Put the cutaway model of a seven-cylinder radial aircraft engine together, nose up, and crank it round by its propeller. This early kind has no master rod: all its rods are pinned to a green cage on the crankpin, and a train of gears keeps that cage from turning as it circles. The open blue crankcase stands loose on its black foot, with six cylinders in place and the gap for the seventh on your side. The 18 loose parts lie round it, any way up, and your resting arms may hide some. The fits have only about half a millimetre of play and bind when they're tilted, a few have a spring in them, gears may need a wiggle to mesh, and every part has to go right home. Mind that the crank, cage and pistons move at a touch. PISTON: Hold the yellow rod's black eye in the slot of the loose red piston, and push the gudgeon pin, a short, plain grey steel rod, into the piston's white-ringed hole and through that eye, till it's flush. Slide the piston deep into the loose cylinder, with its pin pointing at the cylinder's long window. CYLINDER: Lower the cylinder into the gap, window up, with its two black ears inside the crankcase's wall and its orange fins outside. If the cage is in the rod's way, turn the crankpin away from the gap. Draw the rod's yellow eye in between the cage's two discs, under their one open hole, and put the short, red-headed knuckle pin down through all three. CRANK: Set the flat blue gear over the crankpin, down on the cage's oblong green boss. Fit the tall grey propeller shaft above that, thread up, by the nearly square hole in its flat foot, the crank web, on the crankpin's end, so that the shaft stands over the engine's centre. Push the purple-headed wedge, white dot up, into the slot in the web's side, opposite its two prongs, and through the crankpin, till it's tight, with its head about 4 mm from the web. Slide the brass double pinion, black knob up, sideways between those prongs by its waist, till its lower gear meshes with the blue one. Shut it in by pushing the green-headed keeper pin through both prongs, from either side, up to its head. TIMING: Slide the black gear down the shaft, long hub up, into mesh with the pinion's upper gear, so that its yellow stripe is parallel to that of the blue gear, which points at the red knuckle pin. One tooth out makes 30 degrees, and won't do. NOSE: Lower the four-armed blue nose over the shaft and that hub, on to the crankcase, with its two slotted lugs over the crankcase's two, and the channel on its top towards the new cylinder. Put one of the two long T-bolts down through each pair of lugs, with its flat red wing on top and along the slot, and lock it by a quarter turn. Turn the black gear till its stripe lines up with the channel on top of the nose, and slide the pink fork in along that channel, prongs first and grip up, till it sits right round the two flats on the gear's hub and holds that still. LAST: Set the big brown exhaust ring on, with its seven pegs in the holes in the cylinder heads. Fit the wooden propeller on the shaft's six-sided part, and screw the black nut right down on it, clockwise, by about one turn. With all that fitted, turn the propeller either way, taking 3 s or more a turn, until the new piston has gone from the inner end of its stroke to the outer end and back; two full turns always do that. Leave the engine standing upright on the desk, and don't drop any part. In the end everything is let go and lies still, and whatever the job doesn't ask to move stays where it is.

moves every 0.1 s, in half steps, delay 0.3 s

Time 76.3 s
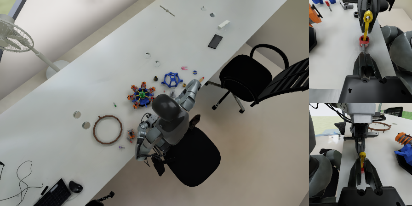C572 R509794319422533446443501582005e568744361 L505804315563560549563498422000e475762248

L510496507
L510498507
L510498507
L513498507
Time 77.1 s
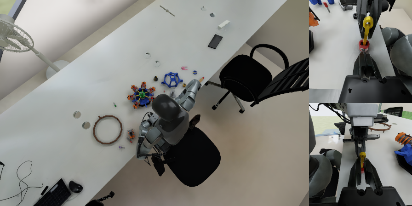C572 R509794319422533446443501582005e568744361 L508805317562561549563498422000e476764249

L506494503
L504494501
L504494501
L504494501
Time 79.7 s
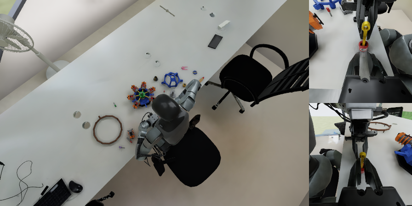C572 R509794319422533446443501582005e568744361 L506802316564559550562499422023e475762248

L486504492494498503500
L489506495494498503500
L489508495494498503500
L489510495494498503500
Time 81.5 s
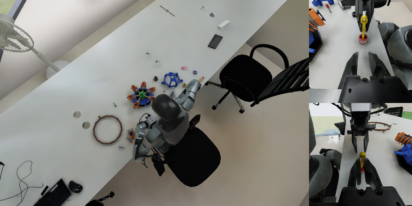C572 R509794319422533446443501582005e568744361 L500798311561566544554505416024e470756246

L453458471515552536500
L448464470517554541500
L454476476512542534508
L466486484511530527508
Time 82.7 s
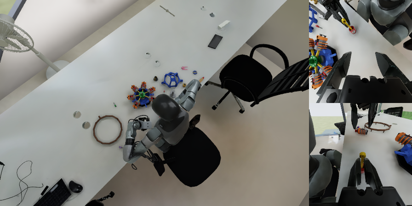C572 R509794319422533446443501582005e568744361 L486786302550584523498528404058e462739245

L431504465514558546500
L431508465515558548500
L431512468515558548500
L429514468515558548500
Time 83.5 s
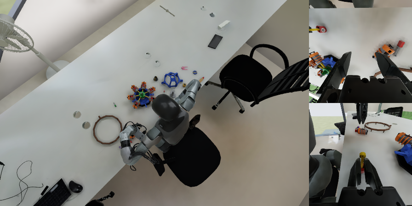C572 R509794319422533446443501582005e568744361 L466789290515598516427522435058e464736242

L460520478503526525500
L461522480503524523500
L461524477502524524500
L457524473499524527500
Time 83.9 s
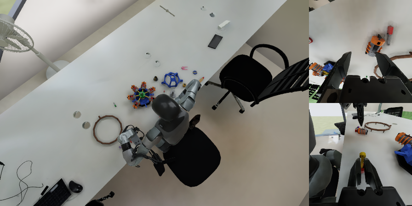C572 R509794319422533446443501582005e568744361 L460793287502598519413511453058e467744241

L466514481499516521500
L471502489499506516500
L486496498
L491498497
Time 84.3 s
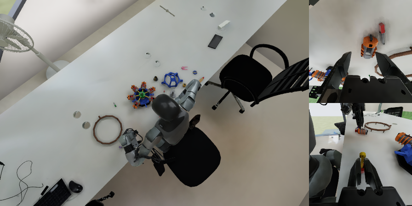C572 R509794319422533446443501582005e568744361 L456797283494598520406502465058e470748240

L494500497
L494500497
L496500499
hold
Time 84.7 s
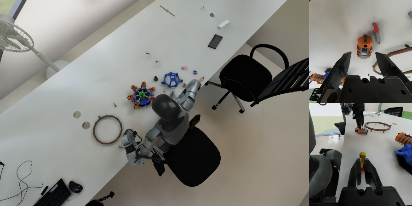C572 R509794319422533446443501582005e568744361 L455797283493598521406501466058e471748240

hold
hold
L497514503503500500500
L494524506504500501500
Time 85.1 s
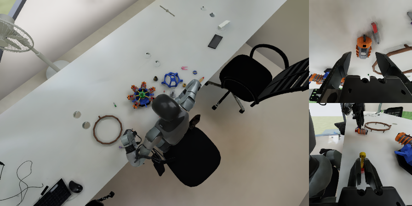C572 R509794319422533446443501582005e568744361 L454797283492598521406500466058e471749239

L494526506
L499522507503502503500e497478492
L500522506e494474492
L500520506
L503514508
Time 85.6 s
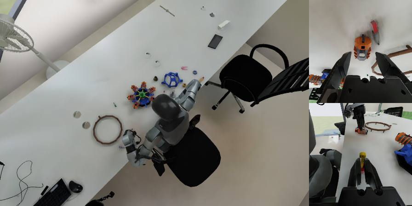C572 R509794319422533446443501582005e568744361 L453800284491597523406500465058e471748239

L501514501500500500500
L499512501e490476499
L499514504e486472500
L502514504
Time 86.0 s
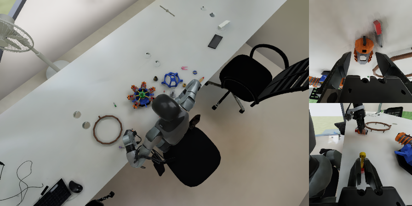C572 R509794319422533446443501582005e568744361 L453803285491597523406500465058e470745239

L509512505
L504506501
Le494486500
Le494486500
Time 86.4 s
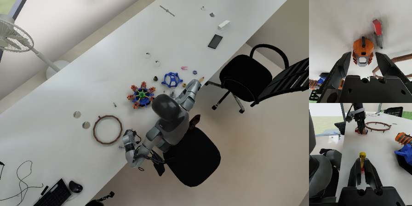C572 R509794319422533446443501582005e568744361 L453805285490597523406499465058e469743239

hold
L506502500
L504502498
hold
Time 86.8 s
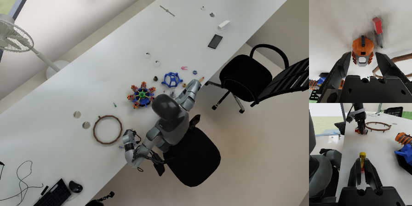C572 R509794319422533446443501582005e568744361 L452805286490597524406498465058e468742239

hold
hold
L497500500501500501460
L499500499500500500460
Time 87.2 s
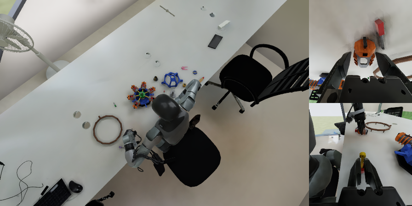C572 R509794319422533446443501582005e568744361 L453806286490597524406499465058e468742239

L497498500500500503460
L497498500499500501460
L499500499499500501460
L500500500500500500460
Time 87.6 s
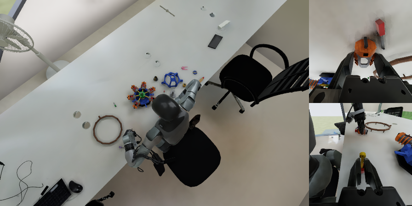C572 R509794319422533446443501582005e568744361 L453806285490597524406499465043e468742239

hold
hold
hold
hold
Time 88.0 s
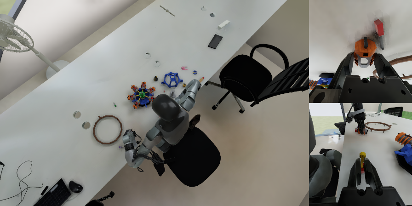C572 R509794319422533446443501582005e568744361 L453806285490597523406499465043e468741239

L501474501501500499490
L503448503503500497490
L510432515518502487490
L513432529531500479490
L512436536538500475490e517478483
L509440537540500475490e517482485
L511444535540500475490
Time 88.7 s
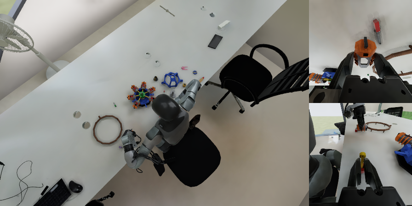C572 R509794319422533446443501582005e568744361 L455797286497596529407508465043e469737237

L507446537542498476490
L512452536545498473490
L515458536545500471490
L519464538549502472490e513502493
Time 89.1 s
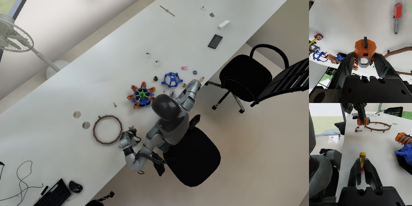C572 R509794319422533446443501582005e568744361 L459788292513585550410532471043e472735234

L522470538550502471490e508502494
L526474542555504475490
L528476546555506477490
L532484547555512483490
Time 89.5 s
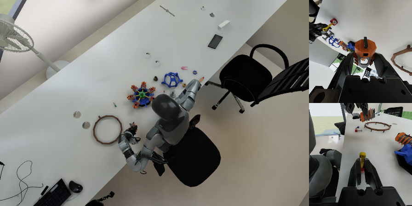C572 R509794319422533446443501582005e568744361 L463782298528565571417554483043e475738233

L536490546553518487490e492536514
L539500543552522497490e486536523
L541504541550526503490
L538506539546528510490
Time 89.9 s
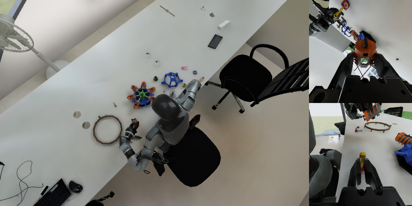C572 R509794319422533446443501582005e568744361 L467778306537535586423564507043e475743235

L539510534539532515490
L537514527533534520490
L535516525533534520490
L533518520527534521490
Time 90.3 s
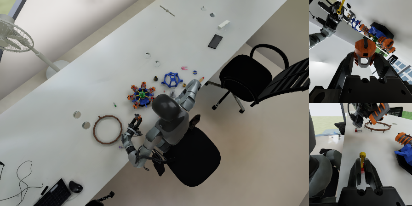C572 R509794319422533446443501582005e568744361 L472778314551513585424553537043e471750241

L532520516523534522490
L530520512520536525490
L529520511518536525490
L526520511518536525490
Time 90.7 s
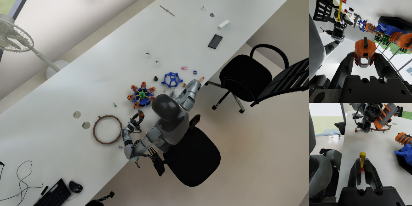C572 R509794319422533446443501582005e568744361 L477779321566506575428532561043e462750251

L526520511516536524490
L523520511516536526490
L520518511516534526490
L513514504509522517490
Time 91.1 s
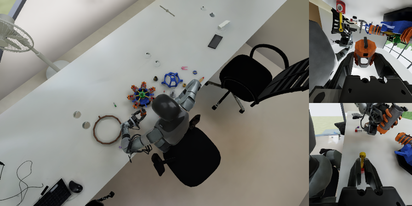C572 R509794319422533446443501582005e568744361 L481781324580509560440512579043e456750262

L507510498503510508490
hold
L499496504
L499494504
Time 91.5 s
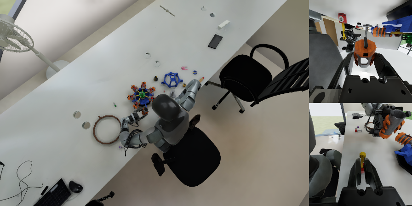C572 R509794319422533446443501582005e568744361 L484783325586515548451502587043e454749270

L497494506
L497496503
hold
hold
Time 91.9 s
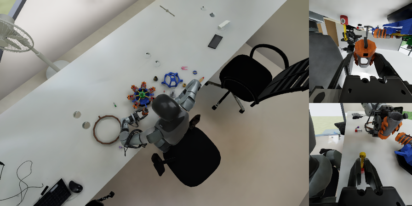C572 R509794319422533446443501582005e568744361 L484783325587515548451501587043e454749270

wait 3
R500476500
R500454500
R496432499497500503495
R489426495493500504495
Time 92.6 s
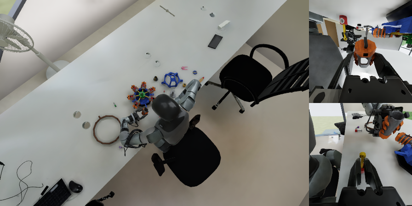C572 R509793319422533446443500582005e568742362 L484783326586515548451500587043e454749270

R483424498490502507495
R482424499492502509495
R480424500492502509495
R480424500492502509495
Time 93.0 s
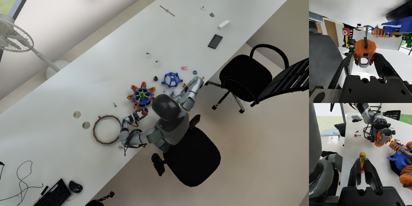C572 R508782320421531447444499583005e570734363 L484783326586515548451500587043e454749270

R480424500492502509495
R480424500492502509495
R473426505490502513495
R465430508488504516495
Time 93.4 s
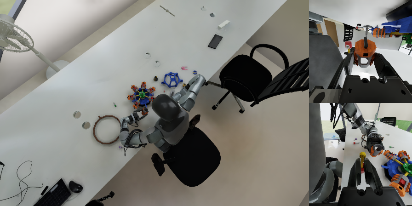C572 R505769321419526447445500583005e572727363 L484783326586515548451500587043e454749270

R442454517482506527495
R426476526478508534495
R424504533480510536495e456600511
R433518541485514530495e465596497
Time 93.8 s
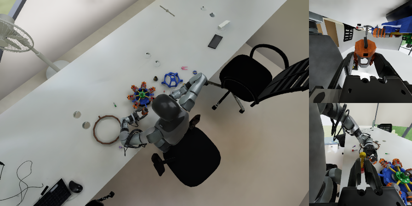C572 R499758322417516447446500584005e570727363 L484783326586515548451500587043e454749270

R457508531493510521495
R475496523502506513495
R493492513503504506495
R494492506
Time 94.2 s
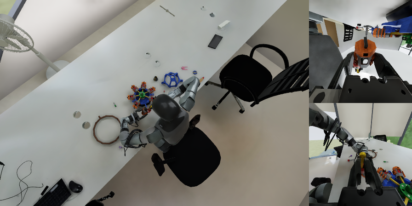C572 R488761326414494450450502586005e565739364 L484783326586515548451500587043e454749270

R496492504
R496494504
R497494503
hold
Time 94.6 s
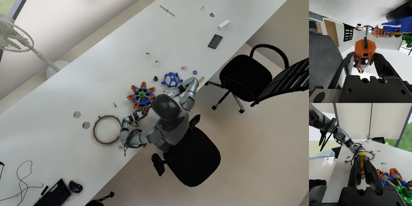C572 R488761327413494451451500587005e564741364 L484783326586515548451500587043e454749270

hold
hold
hold
hold
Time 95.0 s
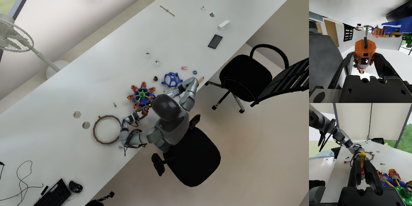C572 R487760327413493451451499587005e563741364 L484783326586515548451500587043e454749270

R499502499
R499506499
R496508499
R494510503
R494510503501498499495
R497508503
R499506501
hold
